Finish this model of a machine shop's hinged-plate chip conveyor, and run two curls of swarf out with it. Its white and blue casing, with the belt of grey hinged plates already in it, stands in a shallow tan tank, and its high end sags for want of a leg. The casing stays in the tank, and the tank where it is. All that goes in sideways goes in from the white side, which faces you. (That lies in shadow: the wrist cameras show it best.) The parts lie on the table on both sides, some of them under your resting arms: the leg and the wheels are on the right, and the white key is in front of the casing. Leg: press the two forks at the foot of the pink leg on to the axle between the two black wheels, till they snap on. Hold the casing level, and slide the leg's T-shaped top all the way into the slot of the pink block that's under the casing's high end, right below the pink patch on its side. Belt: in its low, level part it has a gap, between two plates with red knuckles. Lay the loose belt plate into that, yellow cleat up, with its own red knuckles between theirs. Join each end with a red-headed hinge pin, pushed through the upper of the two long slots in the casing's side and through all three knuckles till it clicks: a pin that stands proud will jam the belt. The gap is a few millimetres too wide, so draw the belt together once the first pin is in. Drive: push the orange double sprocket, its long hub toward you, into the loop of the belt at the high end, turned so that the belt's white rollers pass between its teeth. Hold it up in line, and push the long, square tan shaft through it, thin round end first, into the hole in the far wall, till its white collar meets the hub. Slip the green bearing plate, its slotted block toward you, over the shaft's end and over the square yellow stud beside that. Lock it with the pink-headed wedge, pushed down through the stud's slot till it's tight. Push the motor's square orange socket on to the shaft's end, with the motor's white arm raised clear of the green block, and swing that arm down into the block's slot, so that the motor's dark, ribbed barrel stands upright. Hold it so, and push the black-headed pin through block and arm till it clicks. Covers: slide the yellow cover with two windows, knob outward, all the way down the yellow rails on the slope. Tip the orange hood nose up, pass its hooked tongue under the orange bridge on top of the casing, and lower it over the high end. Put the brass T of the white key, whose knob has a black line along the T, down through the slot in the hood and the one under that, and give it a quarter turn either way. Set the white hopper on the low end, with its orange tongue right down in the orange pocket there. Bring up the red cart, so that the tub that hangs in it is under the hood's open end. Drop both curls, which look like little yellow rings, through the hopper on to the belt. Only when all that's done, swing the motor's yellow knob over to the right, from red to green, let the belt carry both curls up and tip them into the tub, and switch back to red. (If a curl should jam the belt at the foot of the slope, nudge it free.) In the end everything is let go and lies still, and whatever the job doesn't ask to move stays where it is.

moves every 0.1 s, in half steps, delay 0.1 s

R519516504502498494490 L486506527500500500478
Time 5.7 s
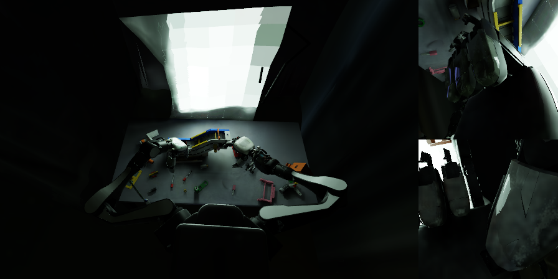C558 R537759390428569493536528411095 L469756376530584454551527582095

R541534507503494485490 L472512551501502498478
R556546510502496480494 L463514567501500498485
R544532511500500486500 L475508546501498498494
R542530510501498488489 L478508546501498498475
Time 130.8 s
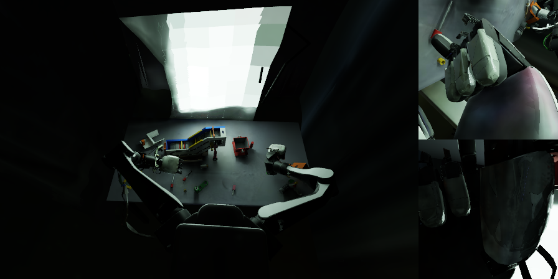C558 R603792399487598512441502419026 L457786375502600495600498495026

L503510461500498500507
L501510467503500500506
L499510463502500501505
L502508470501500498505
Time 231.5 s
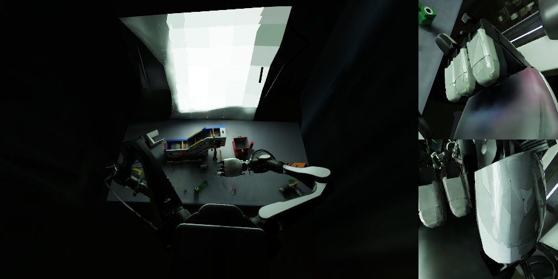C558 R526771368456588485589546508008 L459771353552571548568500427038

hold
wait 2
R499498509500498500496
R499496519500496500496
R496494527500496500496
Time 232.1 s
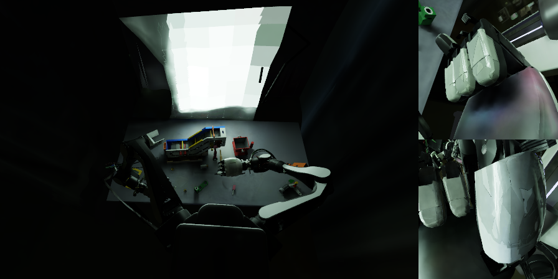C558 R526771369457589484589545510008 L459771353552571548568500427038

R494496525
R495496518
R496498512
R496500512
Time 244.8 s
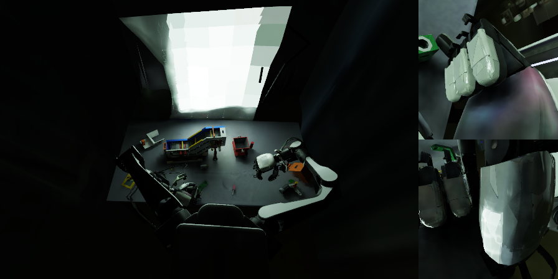C558 R585778365498577436598489485028 L492795355552571548568500427027

L500502500500500500477
L500500500500500500482
L500500500500500500482
L500500500500500500482
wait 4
L500468500
L500434500
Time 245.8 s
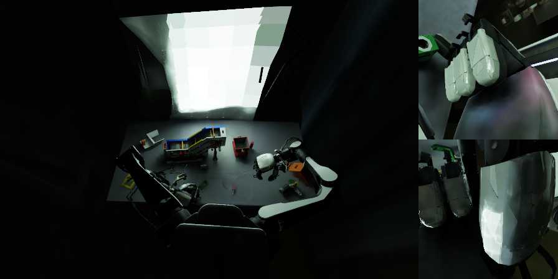C558 R585778365498577436598489485028 L492795355551571548569500427023

L508422513513508506490
L517430524525514513490
L520450531532516517490
L518466530533516518490
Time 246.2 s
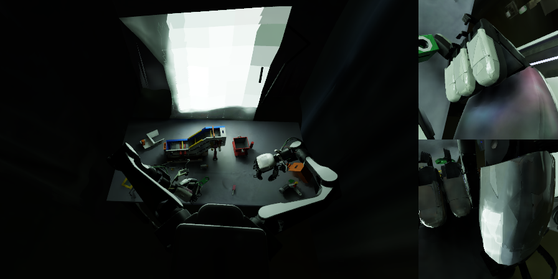C558 R585778365498577436598489485028 L494782359550569553562514423023

L519474528535516517490
L521478527536516515490
L519480525536516515490
L519482525536516515490
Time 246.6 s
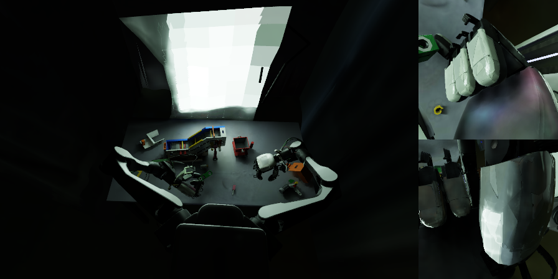C558 R585778365498577436598489485028 L498779364548562563551539423023

L520482524536516515490
L520484521537516514490
L521484519537516514490
L518484520537514514490
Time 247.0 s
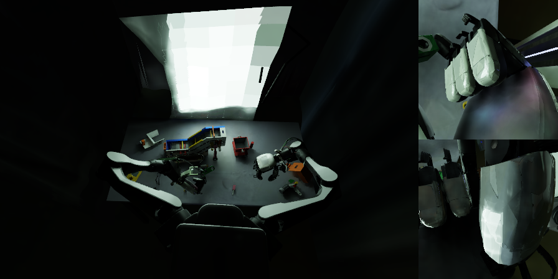C558 R585778365498577436598489485028 L501777369547552571538562431023

L519482518538516512490
L517484517536516511490
L519484518536516511490
L519484518538514512490
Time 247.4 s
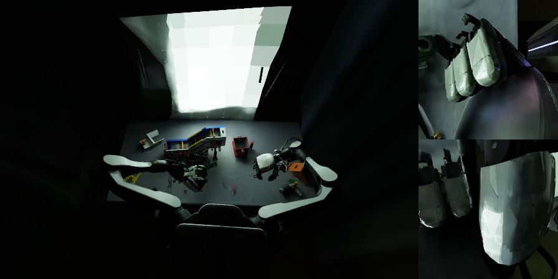C558 R585778365498577436598489485028 L503774374550537578525580446023

L519482515538516512490
L521482512536518511490
L519484515536516511490
L519484515536516511490
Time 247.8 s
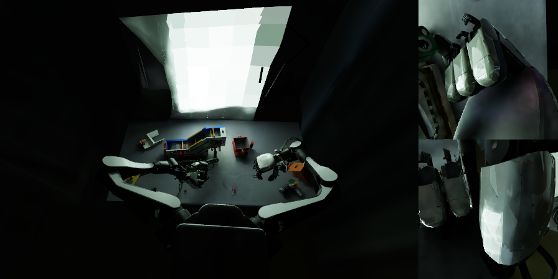C558 R585778365498577436598489485028 L505772378553522582513593467023

L517484514535518510490
L514486512530516509490
L510490510523510506490
L510494507517508504490
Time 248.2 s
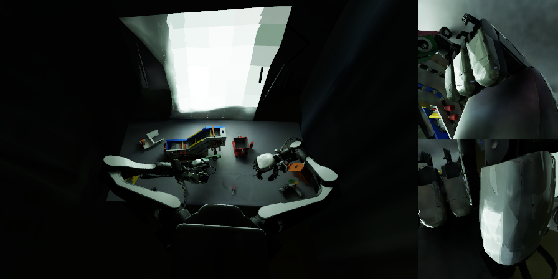C558 R585778365498577436598489485028 L507769382559508580505599486023

L508496506514506505490
L505496506512506504490
L504496505512506504490
L501496508512504504490
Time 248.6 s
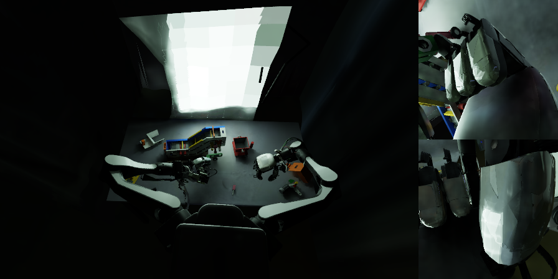C558 R585778365498577436598489485028 L508768384562503578502600495023

L503496507512504504490
L502498504506504502490
hold
hold
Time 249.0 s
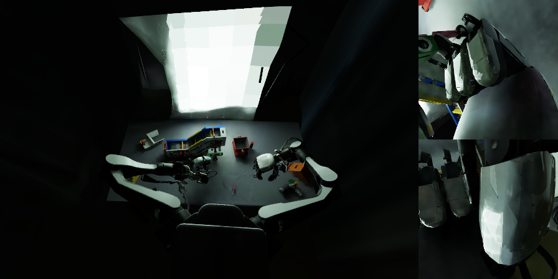C558 R585778365498577436598489485028 L509767384564500577500600500023

hold
hold
L499502512
L498504523
L498502528498498499490
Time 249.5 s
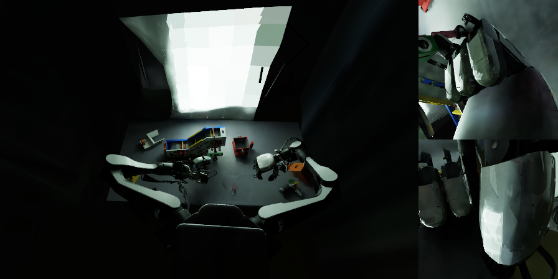C558 R585778365498577436598489485028 L509768386564500577500600500023

L498502528
L499502516
L499500516
L500498514
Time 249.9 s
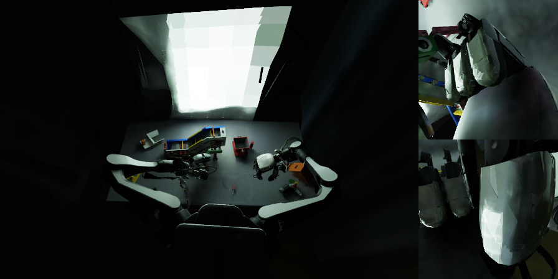C558 R585778365498577436598489485028 L508768390564501577500600499023

L500498514
L498500510
L497498508
L500498507
